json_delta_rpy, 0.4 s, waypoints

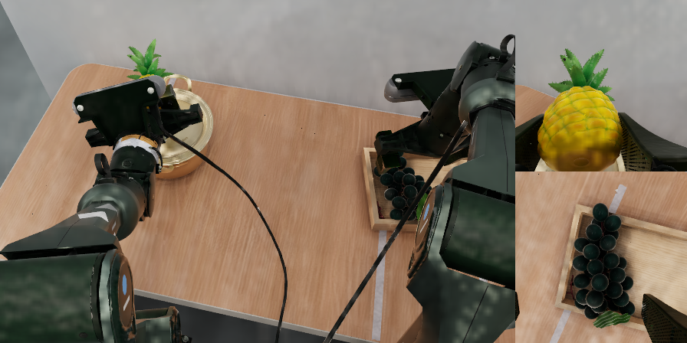R 342 -163 127, 13 14 -98, 41 -91 -7, 99. L 328 244 180, 93 24 -27, 30 -92 24, 56. Camera -130 -28 736, 54 13 -83, 22 -97 0

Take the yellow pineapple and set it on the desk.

{"right": {"position": {"x": 6.1, "y": -8.8, "z": -4.0}, "rotation": {"roll": -3.4, "pitch": 0.2, "yaw": 2.7}}, "left": {"position": {"x": -7.5, "y": 121.4, "z": -30.0}, "rotation": {"roll": 11.5, "pitch": 5.3, "yaw": 6.2}, "grip": 0.30}}
